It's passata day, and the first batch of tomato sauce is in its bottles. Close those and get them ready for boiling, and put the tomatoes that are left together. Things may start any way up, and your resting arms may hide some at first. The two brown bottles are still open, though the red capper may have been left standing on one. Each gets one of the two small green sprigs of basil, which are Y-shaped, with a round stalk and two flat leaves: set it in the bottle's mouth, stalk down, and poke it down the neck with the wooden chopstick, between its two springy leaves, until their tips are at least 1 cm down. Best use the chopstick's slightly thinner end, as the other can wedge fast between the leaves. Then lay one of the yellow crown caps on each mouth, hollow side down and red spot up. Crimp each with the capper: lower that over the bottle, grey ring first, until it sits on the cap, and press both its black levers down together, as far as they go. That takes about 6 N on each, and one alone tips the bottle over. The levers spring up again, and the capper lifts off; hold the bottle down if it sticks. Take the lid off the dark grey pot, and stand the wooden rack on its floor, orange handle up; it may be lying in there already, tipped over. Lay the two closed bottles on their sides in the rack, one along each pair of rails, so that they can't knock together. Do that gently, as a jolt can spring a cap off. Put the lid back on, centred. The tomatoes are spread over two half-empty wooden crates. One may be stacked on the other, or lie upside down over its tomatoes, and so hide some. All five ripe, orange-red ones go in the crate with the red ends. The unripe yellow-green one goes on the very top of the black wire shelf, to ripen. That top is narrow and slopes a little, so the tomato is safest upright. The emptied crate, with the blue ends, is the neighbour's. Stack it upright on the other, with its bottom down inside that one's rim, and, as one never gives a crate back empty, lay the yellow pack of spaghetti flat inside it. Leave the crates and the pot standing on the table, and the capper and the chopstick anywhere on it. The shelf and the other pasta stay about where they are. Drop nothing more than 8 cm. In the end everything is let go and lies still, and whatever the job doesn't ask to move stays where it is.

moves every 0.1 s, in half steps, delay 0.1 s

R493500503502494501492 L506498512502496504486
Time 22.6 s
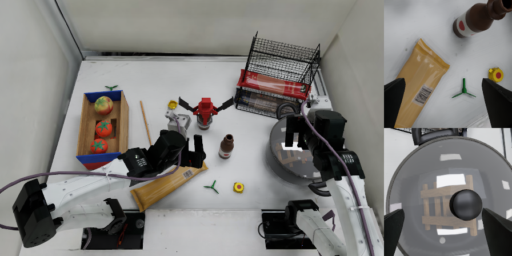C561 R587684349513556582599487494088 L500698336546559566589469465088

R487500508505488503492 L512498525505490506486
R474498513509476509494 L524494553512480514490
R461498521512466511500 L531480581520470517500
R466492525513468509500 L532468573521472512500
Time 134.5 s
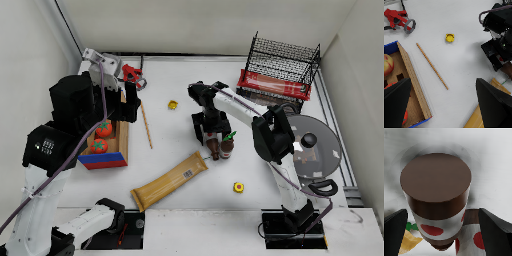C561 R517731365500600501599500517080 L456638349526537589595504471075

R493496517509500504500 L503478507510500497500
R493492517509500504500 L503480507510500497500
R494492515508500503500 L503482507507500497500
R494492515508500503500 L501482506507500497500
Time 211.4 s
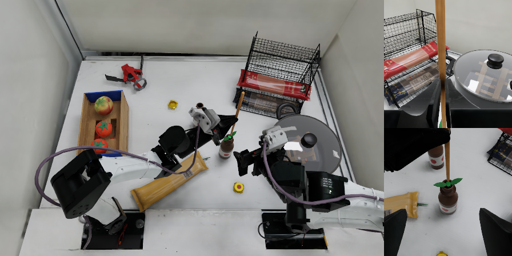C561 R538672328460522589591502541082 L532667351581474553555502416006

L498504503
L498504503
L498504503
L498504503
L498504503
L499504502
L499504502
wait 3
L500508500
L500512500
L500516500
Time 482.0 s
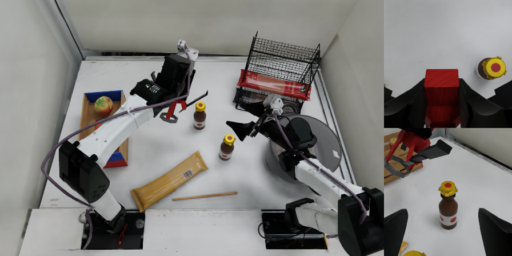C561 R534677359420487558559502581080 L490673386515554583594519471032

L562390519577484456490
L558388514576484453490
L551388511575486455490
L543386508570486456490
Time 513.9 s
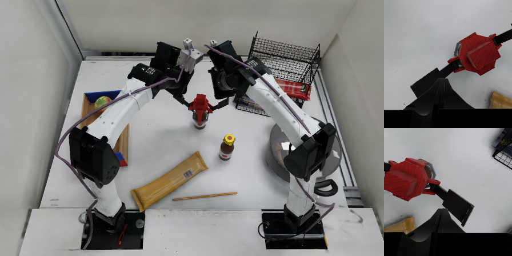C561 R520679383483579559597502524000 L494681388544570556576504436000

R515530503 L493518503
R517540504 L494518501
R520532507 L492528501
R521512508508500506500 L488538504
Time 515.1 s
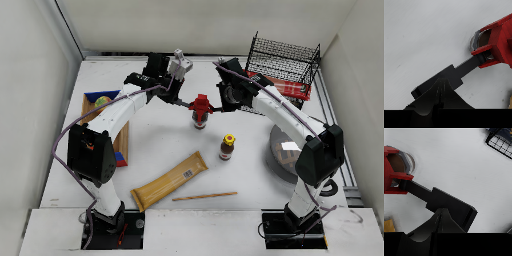C561 R529695381487582556598500522000 L485695390543572554577502436000

R518510505507494505500 L480516501508502499500
R514506505507494505500 L483512500508502499500
R511502505507494505500 L487508498508500499500
R511500505507496505500 L491504496507500497500
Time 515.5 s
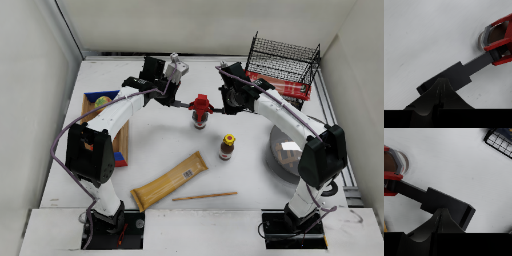C561 R530699381487581557597500522000 L482700391543572555577503436000

R512500504507496505500 L491502496507500497500
R512502504505496506500 L491502496506500499500
R512502504505496506500 L492504494
R513506502504496505500 L491510491
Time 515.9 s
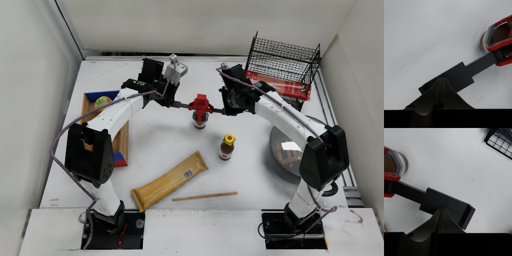C561 R531700381486580558597501523000 L482701392544571555576503436000

R513510502 L490514490
R514514500 L488518489
R514520500 L488524489
R516524499 L488528486
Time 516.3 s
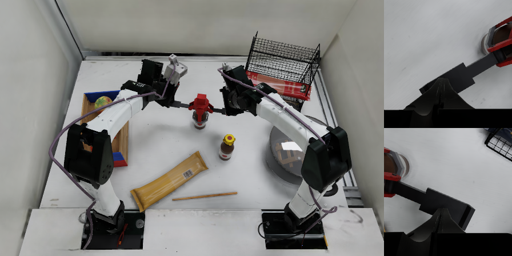C561 R531700381484579559597502523000 L482701392545569557576504435000

R514528498 L487530484
R515528496 L487532484
R514526498 L487530484
R515526496 L488530486
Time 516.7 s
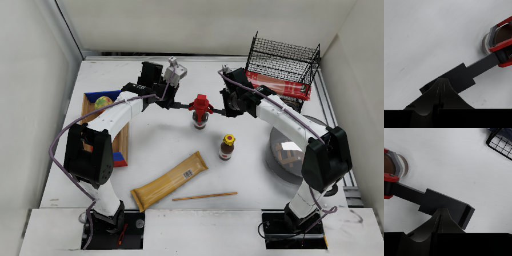C561 R531702381484579560597502523000 L482703392545569557576504435000

R512528496 L491532484
R509532494 L495536479498500503500
R509536494495496497500 L494542477495500504500
R510540492495496497500 L494544477494500505500
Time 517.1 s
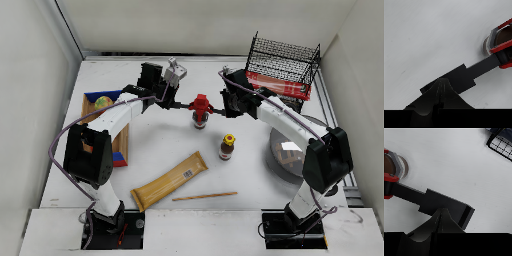C561 R531703381483578561597503523000 L482704392546567559576504435000

R509542491495496497500 L496544478492500504500
R509544491495496497500 L494546477492500504500
R509540491495496497500 L494546477492498504500
R509538491495496497500 L496546475491498506500
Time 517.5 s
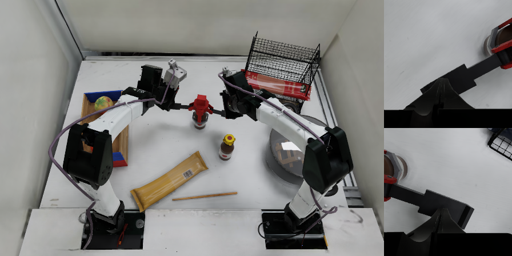C561 R531705381483577561597503523000 L482705392546566559576505435000

R509536491493496495500 L496540475491498506500
R510532492493496495500 L492538477491498506500
R510530492493496495500 L490538479491498506500
R510532492493496495500 L490538479491498506500
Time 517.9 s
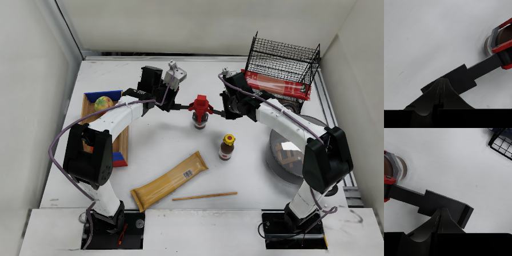C561 R531705381483577561597503523000 L482706392546566559576505435000

R510532492493496495500 L492538477491498506500
R510532492493496495500 L492538477491498506500
R510532492493496495500 L492536477491498506500
R509532491493496495500 L492536477491498506500
R509528491493496495500 L492536477491498506500
R506522492493496495500 L492536477491498506500
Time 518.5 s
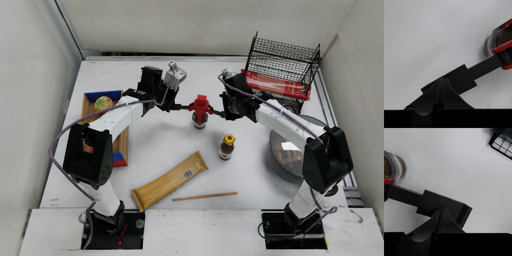C561 R531707381483578561597503523000 L482707392546566559576505435000

R502510497 L492532480491498506500
R502504497 L493528483492498504500
R502502497 L493524485494498505500
R502502497 L495520487495498504500
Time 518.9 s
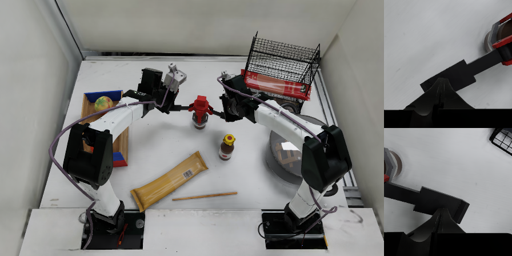C561 R531709380484579559597502524000 L481708391546568558576504435000

R502502497 L495520487495498504500
R502502497 L495520487495498504500
R502502497 L495518489495498504500
R502502497 L495516489495498504500
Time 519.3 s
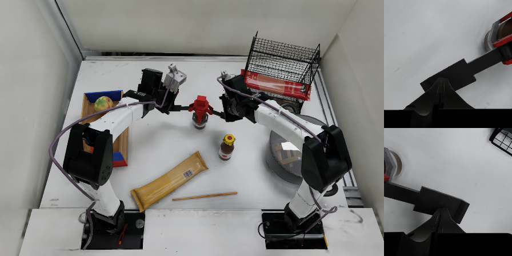C561 R531709380484579559597501525000 L481709391545568558576504435000

L497514490
L497512490
L497512490
L497512490
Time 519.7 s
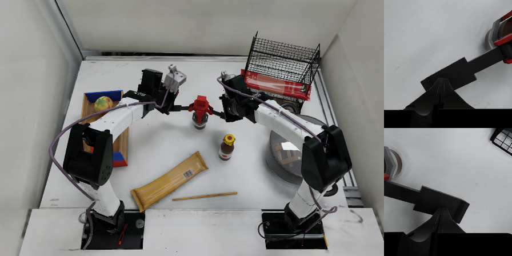C561 R531709380483579559597502525000 L481709391545568558576504436000

L497512490
L497514490
L499512492
L500508493
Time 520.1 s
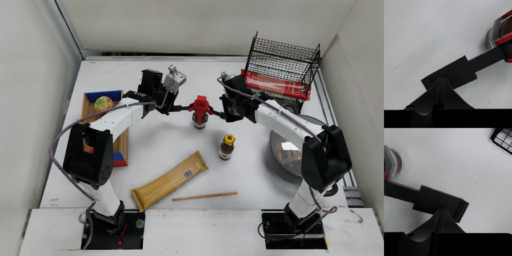C561 R532709380483579559597502525000 L481710390544569557577504436000

L500508493
L500508493
L500508493
R503494502 L496502495
R506488502500502500500 L495496497
R508480503 L494488498
R507470505 L492478501
R501460506 L490468503
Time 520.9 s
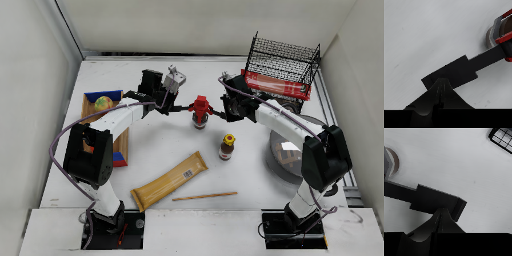C561 R533710380484580558597501524000 L481710390544570557577504436000

R496450509 L495458507
R487438515508498506500 L503450510
R483434517510498507500 L509444511507500497500
R479432520510498507500 L512440511507500497500
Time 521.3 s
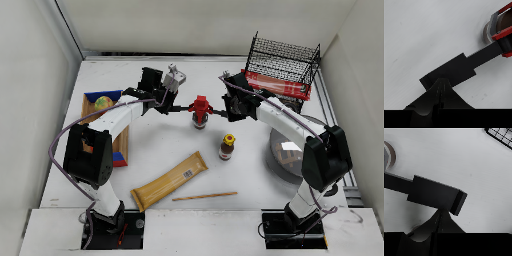C561 R534708379486582555597500524000 L480708389543572554576503436000

R478428521511500505500 L514434512507500497500
R472420522511500505500 L518424513508500499500
R467420519509500504500 L525418510510500497500
R463424518508500503500 L533420501507500497500
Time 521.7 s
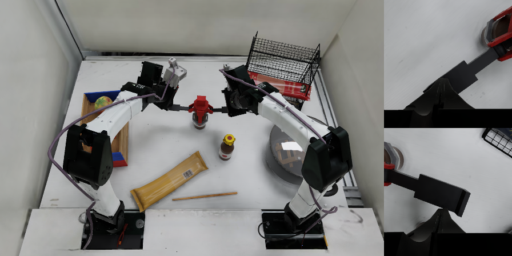C561 R533699380485581557597501524000 L481702390543572555576504436000

R455434515 L538424498
R448438512 L542424495
R445438513 L547426496
R448430512506506502500 L544426497
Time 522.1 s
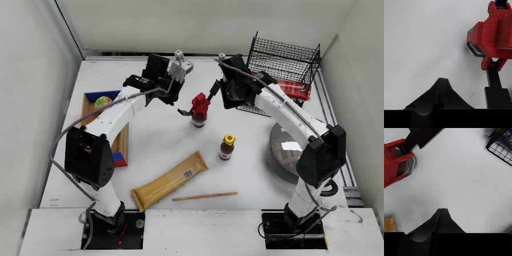C561 R527691382483581557596502527000 L487692389544571556575505434000

R454424510506506502500 L541424497
R463428508504506501500 L534430497501494496500
R469436505504506501500 L528434498501494496500
R480458501503506500500 L517456497
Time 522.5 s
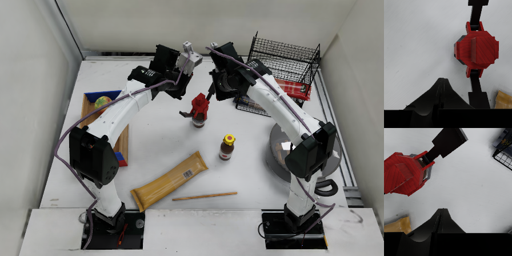C561 R520681384482580557596502527000 L493683388544570556575505434000

R488478496503506500500 L509472501
R492486497503506500500 L503482502
R490484503506506502500 L505482506
R488482506508506503500 L507478507505498496500
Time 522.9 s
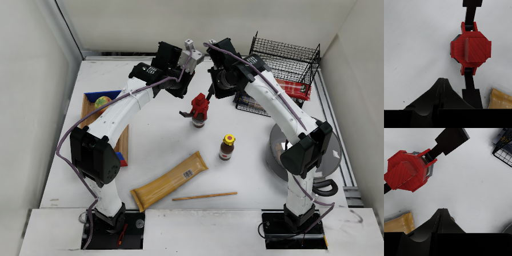C561 R520679383484582556597501526000 L494681387543572555576504435000

R486482510509504504500 L508476510505498496500
R485480511509504504500 L508474510506498495500
R485480511509504504500 L509472511506498495500
R485480511509504504500 L509472511506498495500
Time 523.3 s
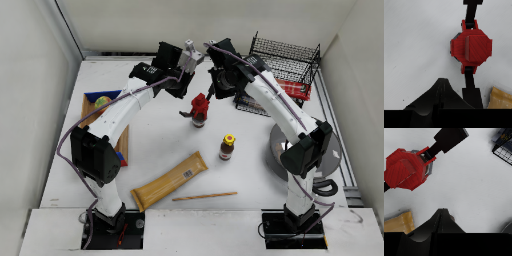C561 R520680383484582555597501526000 L494682387542572554576504435000

R485480511509504504500 L509472511506498495500
R485480511509504504500 L509472511507498493500
R485480511509504504500 L508472510507498493500
R486482510509504504500 L508472510507498493500
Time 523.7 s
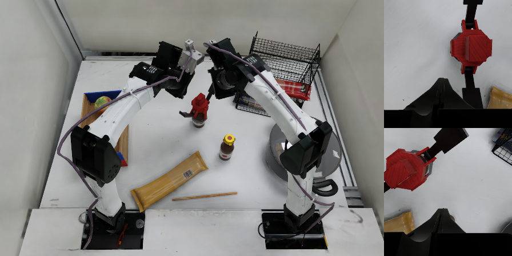C561 R520679383484582555597501525000 L494682387542573554576504435000

R487484508509502504500 L509472509507498493500
R487484508508502503500 L510472510507498493500
R487484508508502503500 L509472511507498493500
R487484508508502503500 L509472511509498494500
R489484509508502503500 L508472510509498494500
R489484509508502503500 L508474510509498494500
R489484509508502503500 L510474510507498493500
R489484509508502503500 L510472510507500493500
R489484509508502503500 L510472510507500493500
R490486508508502503500 L510472510507500493500
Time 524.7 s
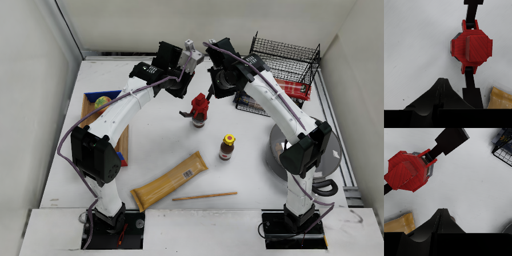C561 R520679383484581556597501525000 L494682387542573554576504435000

R491490506505502503500 L510472510507500493500
R494496505 L510472510507500493500
R495496507 L509474509507500493500
R498496506 L509478509506500495500
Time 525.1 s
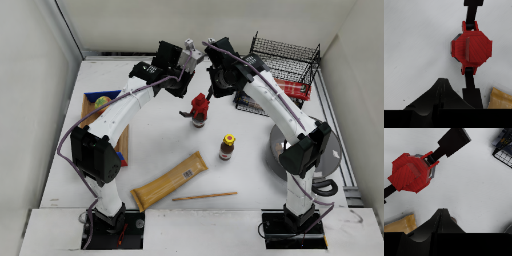C561 R519678383484580557597501525000 L494681387542572555576504436000

R497496505 L507486505505500496500
R497496505 L507486505
R497496505 L507488505
R498496506 L507488505
R497496505 L505478496509498494540
R498496506 L502466487514498490540
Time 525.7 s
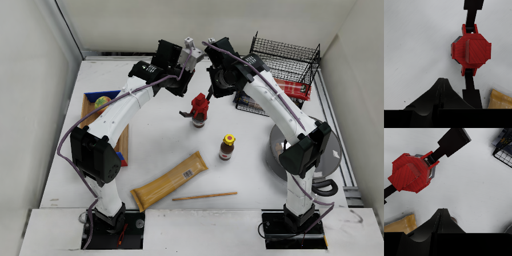C561 R519678383484580557597501524000 L494680388543571556577504436004

R498496506 L496452468524496483540
R497496505 L486438451533496477540
R498498506505496503540 L482436441543494469538
R499502504508492506540 L485436448550492464524
